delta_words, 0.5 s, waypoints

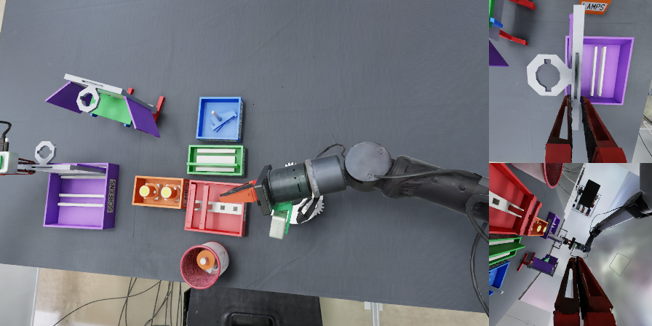R -121 466 9, -97 13 -20, -4 -91 -41, 0. L -619 525 75, 26 97 0, -2 1 -100, 14. Camera 676, -19 97 13, 98 19 0

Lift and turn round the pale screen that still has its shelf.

R right 0 cw 1 L right 12 up 37 away 23 tipaway 0 open 6
